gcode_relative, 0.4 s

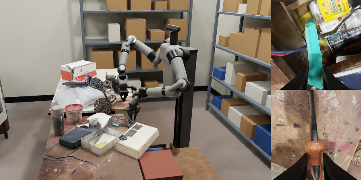R 357 -114 44, 0 0 -100, 7 100 0, 21. L 362 133 -18, 0 0 -100, -83 56 0, 19. Camera 924 1694 820, -33 -88 -34, -94 35 0

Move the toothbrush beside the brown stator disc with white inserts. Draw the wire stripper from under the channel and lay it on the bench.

T1 G91 G1 X9.1 Y32.8 Z-11.8 A0.0 B0.1 C-3.5 S0.0
T2 G91 G1 X-44.6 Y-9.7 Z7.2 A-0.3 B0.2 C2.1 S0.0
